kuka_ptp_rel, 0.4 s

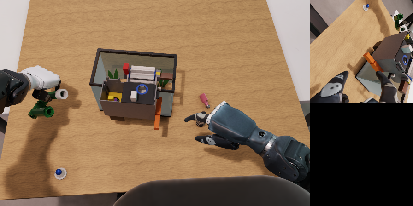R joints -38 -54 39 -40 -7 24 12, 363 -69 234, 20 66 -73, 65 47 60, 46, tips 11 88 175, 12 148 182, -3 97 122, -22 100 124, -41 101 123. L joints -94 54 -126 23 -14 -5 -9, 541 322 114, -5 13 -99, 89 -44 -11, 23, tips -10 97 174, -10 140 186, 4 98 123, 23 100 124, 41 103 123. Camera 109 34 886, 45 -2 -89, -5 -100 0

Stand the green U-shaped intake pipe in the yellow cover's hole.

R: PTP_REL {A1 -0.95, A2 13.13, A3 -3.08, A4 0.18, A5 -11.83, A6 1.36, A7 7.15}
R: GRIP(39.4)
R: SET_index({index_x 0.0, index_y -1.4, index_z 0.0})
L: PTP_REL {A1 0.98, A2 3.43, A3 2.24, A4 1.54, A5 -6.11, A6 -10.14, A7 -2.91}
L: GRIP(0.0)
